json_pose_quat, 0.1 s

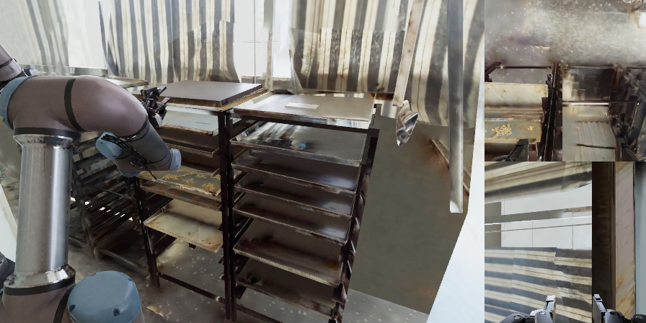R 600 10 1186, 92 0 38, 38 1 -92, 42. L 372 377 1117, 45 2 -89, 0 100 2, 87. Camera -233 -712 1372, 83 40 -40, 43 -90 -1
{"right": {"position": [0.600, 0.010, 1.186], "rotation": [0.590, -0.392, 0.395, -0.585], "gripper": 0.042}, "left": {"position": [0.372, 0.377, 1.117], "rotation": [0.233, 0.003, 0.972, 0.011], "gripper": 0.087}}

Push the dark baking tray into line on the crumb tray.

{"right": {"position": [0.619, 0.011, 1.188], "rotation": [0.590, -0.391, 0.395, -0.585]}}
